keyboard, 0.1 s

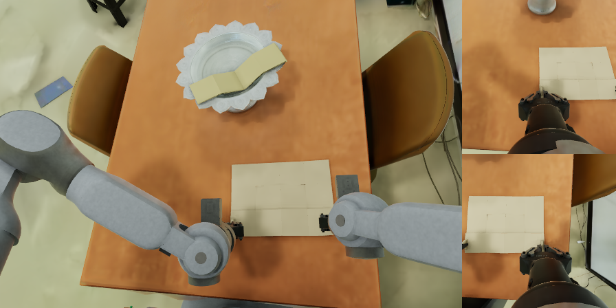R 116 830 128, 1 99 14, 100 0 -3, 9. L -151 832 134, 1 95 31, 100 0 -2, 9. Camera 849, -17 91 38, 98 18 0

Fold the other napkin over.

R> x9 L> r2 w1 x9
